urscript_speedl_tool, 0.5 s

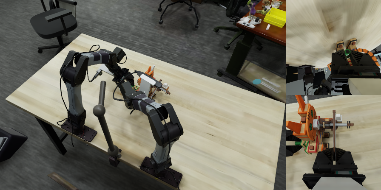R 40 950 745, 45 63 63, 80 3 -60, 8. L -70 998 875, 53 84 -12, 59 -26 77, 18. Camera 1064, 0 78 63, 100 0 0

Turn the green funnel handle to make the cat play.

speedl(in_tool([0.001, 0.001, 0.001, 0.00, 0.00, 0.00]), a=5) # right
rq_move(255) # right
speedl(in_tool([0.000, -0.001, 0.000, 0.00, 0.00, 0.00]), a=5) # left
rq_move(220) # left
